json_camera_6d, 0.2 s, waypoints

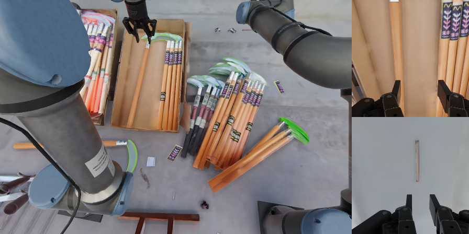R 481 -539 889, 23 -5 97, 6 -100 -7, 25. L -146 -349 720, 2 46 89, 99 13 -9, 50. Camera 738, 0 -54 -84
{"right": {"position": [0.481, -0.539, 0.889], "rotation": [-0.971, -0.077, 0.224, 0.063, -0.996, -0.071], "gripper": 0.025}, "left": {"position": [-0.146, -0.349, 0.720], "rotation": [0.158, -0.877, 0.454, 0.987, 0.133, -0.086], "gripper": 0.050}}

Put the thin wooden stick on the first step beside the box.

{"right": {"position": [0.480, -0.533, 0.837], "rotation": [-0.971, -0.079, 0.224, 0.063, -0.995, -0.078], "gripper": 0.024}, "left": {"position": [-0.146, -0.349, 0.720], "rotation": [0.158, -0.877, 0.453, 0.987, 0.133, -0.086], "gripper": 0.050}}
